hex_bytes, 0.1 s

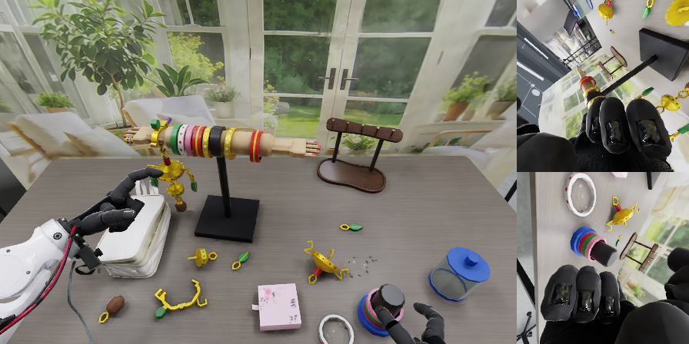R 232 538 174, -43 31 85, -85 -47 -26, 86, tips -56 -98 207, -43 -208 204, -10 -117 108, 4 -115 106, 15 -113 96. L -214 433 352, 99 -4 -13, 13 8 99, 93, tips -66 102 194, -46 217 193, -8 129 111, 4 125 96, 20 119 86. Camera 690, -1 68 73, 100 1 0

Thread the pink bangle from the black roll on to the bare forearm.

8477B27D98588237CB18A800800800800800800800800800800800800800800800800800800800800800000800800800800800800800800800800800800800800800
